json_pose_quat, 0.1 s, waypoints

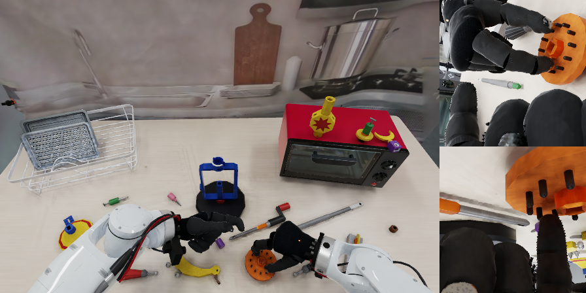R 312 -101 38, -35 61 -71, -86 -51 -1, 28, tips -8 -138 192, -1 -176 189, -4 -127 90, 6 -125 86, 10 -127 69. L 335 -25 148, -39 -88 28, 40 -44 -80, 49, tips -40 130 191, -32 186 187, -11 134 94, -1 132 79, 10 126 67. Camera 95 -10 697, 69 2 -72, 0 -100 -3
{"right": {"position": [0.312, -0.101, 0.038], "rotation": [0.193, -0.802, 0.458, 0.330], "gripper": 0.028, "thumb": [-0.008, -0.138, 0.192], "index": [-0.001, -0.176, 0.189], "middle": [-0.004, -0.127, 0.090], "ring": [0.006, -0.125, 0.086], "little": [0.010, -0.127, 0.069]}, "left": {"position": [0.335, -0.025, 0.148], "rotation": [0.064, 0.286, 0.526, -0.799], "gripper": 0.049, "thumb": [-0.040, 0.130, 0.191], "index": [-0.032, 0.186, 0.187], "middle": [-0.011, 0.134, 0.094], "ring": [-0.001, 0.132, 0.079], "little": [0.010, 0.126, 0.067]}}

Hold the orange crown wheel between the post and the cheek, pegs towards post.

{"right": {"position": [0.310, -0.100, 0.033], "rotation": [0.186, -0.802, 0.461, 0.330], "gripper": 0.018, "thumb": [-0.004, -0.141, 0.191], "index": [0.002, -0.172, 0.187]}, "left": {"gripper": 0.048}}
